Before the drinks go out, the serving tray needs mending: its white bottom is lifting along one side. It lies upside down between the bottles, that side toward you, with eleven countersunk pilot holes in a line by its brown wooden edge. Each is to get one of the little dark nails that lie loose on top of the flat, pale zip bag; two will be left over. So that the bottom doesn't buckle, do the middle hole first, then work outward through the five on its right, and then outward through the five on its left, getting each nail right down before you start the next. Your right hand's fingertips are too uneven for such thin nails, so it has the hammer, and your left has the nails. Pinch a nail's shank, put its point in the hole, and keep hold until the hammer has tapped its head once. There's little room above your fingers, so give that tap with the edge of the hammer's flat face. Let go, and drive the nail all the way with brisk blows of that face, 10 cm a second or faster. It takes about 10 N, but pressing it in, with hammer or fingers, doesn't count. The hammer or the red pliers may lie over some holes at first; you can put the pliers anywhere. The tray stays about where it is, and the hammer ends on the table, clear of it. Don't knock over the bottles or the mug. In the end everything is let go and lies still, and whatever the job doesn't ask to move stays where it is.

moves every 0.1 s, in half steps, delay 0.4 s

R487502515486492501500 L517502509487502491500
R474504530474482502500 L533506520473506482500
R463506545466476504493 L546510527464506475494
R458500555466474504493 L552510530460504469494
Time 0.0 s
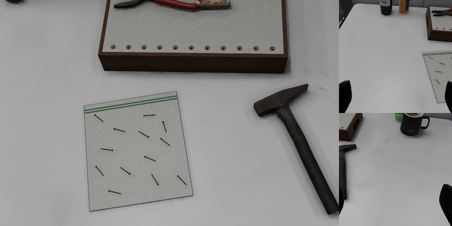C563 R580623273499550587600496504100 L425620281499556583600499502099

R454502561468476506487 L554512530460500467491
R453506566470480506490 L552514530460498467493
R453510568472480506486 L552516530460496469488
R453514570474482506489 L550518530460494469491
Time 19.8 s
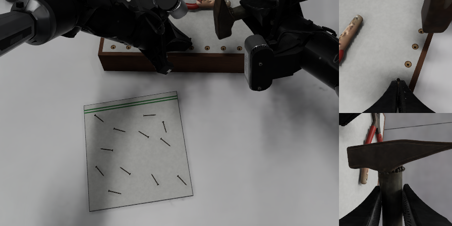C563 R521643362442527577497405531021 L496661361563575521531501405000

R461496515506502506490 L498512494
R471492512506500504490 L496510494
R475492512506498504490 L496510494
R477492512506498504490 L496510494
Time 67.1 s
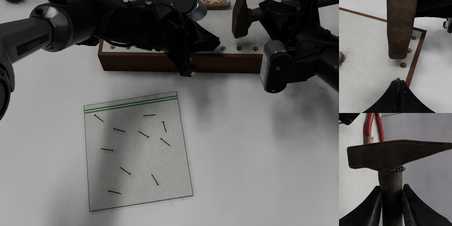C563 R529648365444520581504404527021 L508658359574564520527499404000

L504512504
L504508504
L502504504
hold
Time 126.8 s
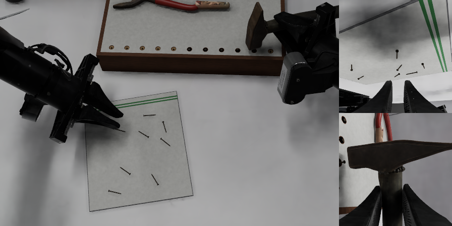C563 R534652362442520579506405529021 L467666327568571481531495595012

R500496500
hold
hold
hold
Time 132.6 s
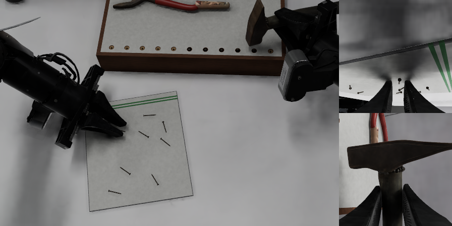C563 R534651363441518579507404527021 L467674327568569476532501595012

L498502500500500500488
L498502496
L498502494
L498502494
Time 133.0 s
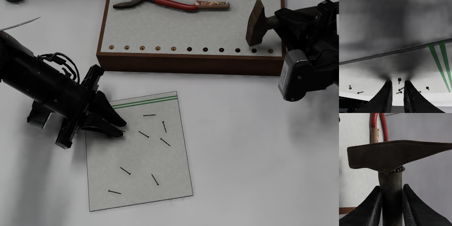C563 R534651363441518579507404527021 L467674327568569477531500595002

L500502494
L500502494
L500502496
L500484496
L500466496
L498468498
L502470498
L506472500
L508472501
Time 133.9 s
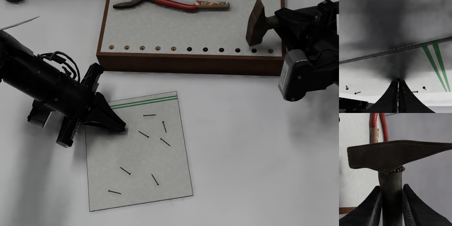C563 R534651363441518579507404527021 L467674327568570477532500595000

L508472501
L508472501
L508476499
L506484500
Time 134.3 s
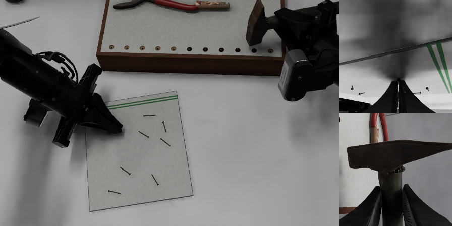C563 R534651363441518579507404527021 L466674327566571476533501595000

L504490502
L504496502
L502498504
L502498504
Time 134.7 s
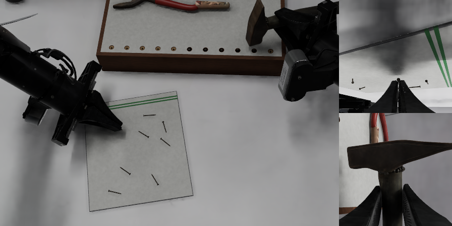C563 R534651363441518579507404527021 L467671327567570476533501594000

hold
hold
R526488500502500498490 L510480505512506499500
R552476500504502496490 L519462507522512500500
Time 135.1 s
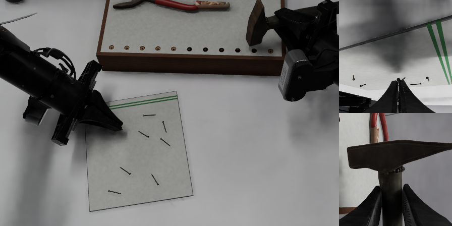C563 R534651363441518579507404527021 L467671327567570476533501595000

R572482501502502494490 L525462508532522500500
R580496496500502494490 L529472506536528499500
R554510492496500496490 L527484506538532499500
R523514490494498496490 L527488508540532501500
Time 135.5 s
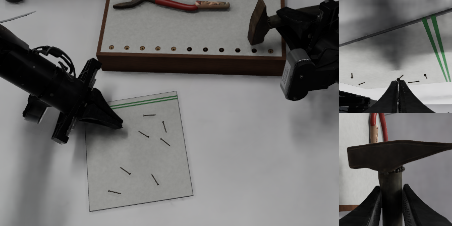C563 R538649363441518579506404526021 L468668328568570478534497594000

R501510490 L527490510542534501500
R493508488 L527492512542534501500
R495508490 L529492514542536501500
R495508492 L529492516542536501500
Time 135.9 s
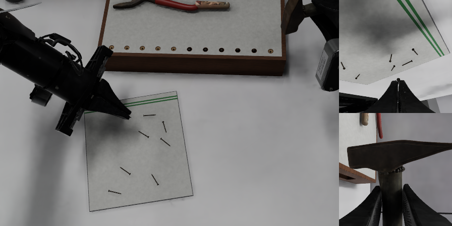C563 R549647364444518581504403525021 L472663328566573481547479586000

R495508492 L531492516542536501500
R496504494 L529494516542536501500
R498502498 L529496518542536503500
L532496520542536503500
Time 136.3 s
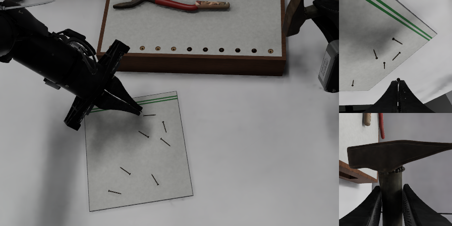C563 R549647364443519580504403526021 L477661330564575485561462569000

L532496520542536503500
L532496520542536503500
L532496522542538503500
L532496522542538503500
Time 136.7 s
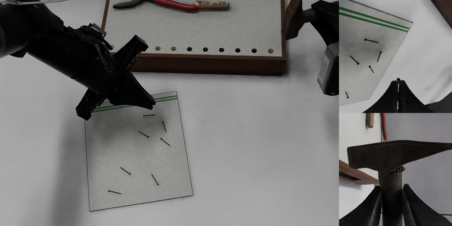C563 R548648363442520579503404526021 L483659332562577489572449548000

L534498524542538503500
L534502524542536503500
L534504524542536503500
L536508523540536503500
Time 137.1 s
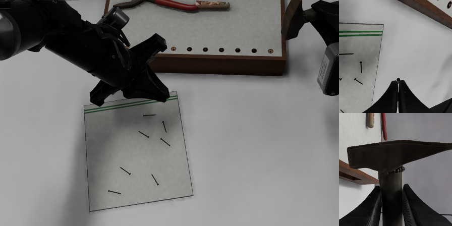C563 R548648363442520579503404527021 L488658335561579492577442526000

L536510523540536505500
L536512525540536505500
L536512525540536505500
L538512525540536505500
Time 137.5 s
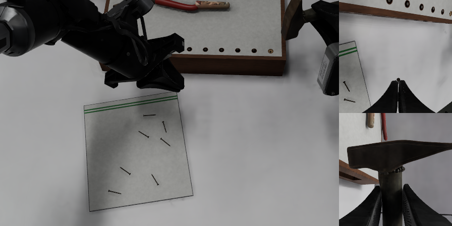C563 R548648363442520579503404527021 L495655338561579498579439494000

L538512527540536505500
L538514527540536505500
L538514527542536505500
L540514527543536507500
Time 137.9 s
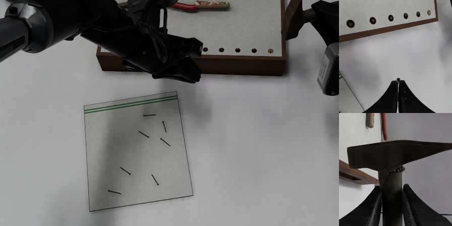C563 R548648363442520579503404527021 L501654341561579502575442467000

L540514529543534507500
L542512529543534507500
L540514529543534507500
L540514529543534507500
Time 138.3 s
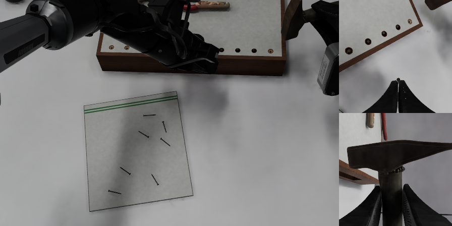C563 R548648363442520579503404527021 L508654345562578506566452442000

L540516529543534507500
L542516529543532507500
L542518529545532509500
L538518527543530509500
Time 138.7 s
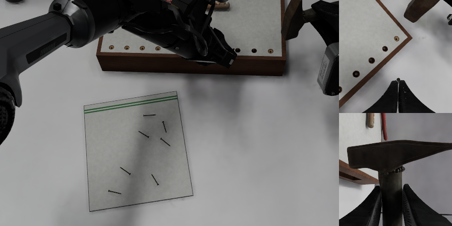C563 R548648363442520579503404527021 L515654349563577511554467423000

L528518522533522508500
L521518519523516506500
L519520517516510505500
L519522515512508503500
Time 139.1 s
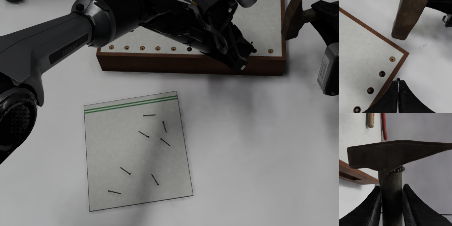C563 R548648363442520579503404527021 L522655353564575516540486409000

L519522513512508503500
L517520513512508503500
L519518513510506503500
L519518513510504503500
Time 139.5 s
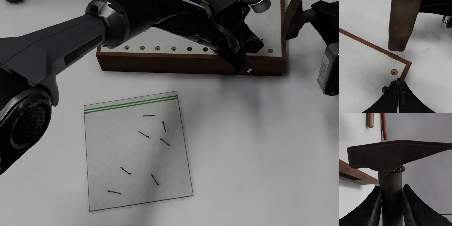C563 R548648363442520579503404527021 L525656355564575518533494406000

L515516509508504503500
L509514507508502503500
L502512506506502504500
L502512506506502504500
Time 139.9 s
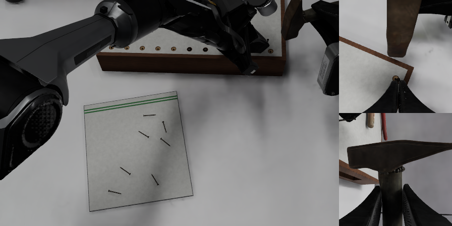C563 R548648363442520579503404527021 L528658356565574518530497405000

L502512506506502504500
L500512506506502504500
L500510504
L500506504
L500504502
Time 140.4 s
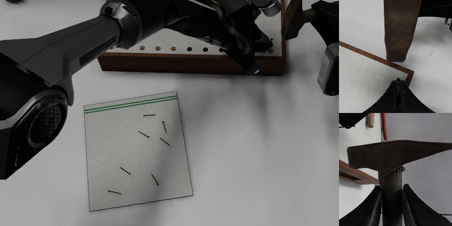C563 R548648363442520579503404527021 L529658356565574518529498404000

hold
hold
hold
hold
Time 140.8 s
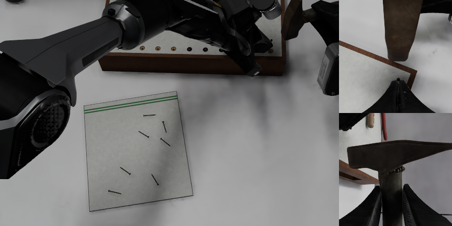C563 R548648363442520579503404527021 L529659357564574519529500404000

L502504498
L502508496
L502510496
L500512496
L500512494
L500512494
L500512494
